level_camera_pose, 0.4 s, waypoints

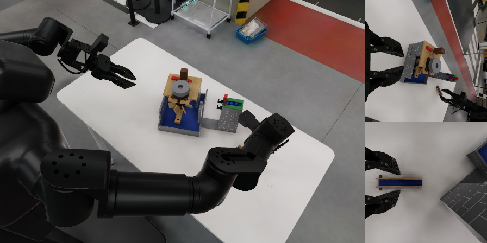R 267 954 472, -10 99 14, 78 -1 63, 43. L -207 774 725, 76 65 5, 6 0 -100, 26. Camera 976, -1 83 56, 100 1 0
R567739368490599514578499563043 L448694431576565505506500400026

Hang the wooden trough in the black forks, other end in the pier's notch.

R567740368490599514578500563000 L448694431576565505507500400026
